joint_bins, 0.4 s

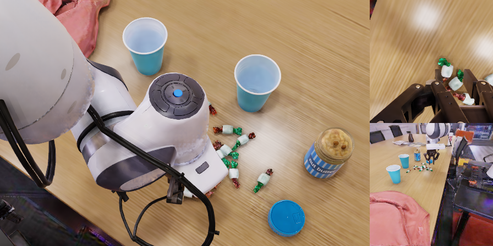R joints -10 32 -3 -133 4 166 34, 484 -120 84, -1 0 -100, 79 61 -1, 33. Camera 299 -316 921, 30 30 -91, 70 -72 0

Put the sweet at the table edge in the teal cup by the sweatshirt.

126 132 129 130 130 131 128 99
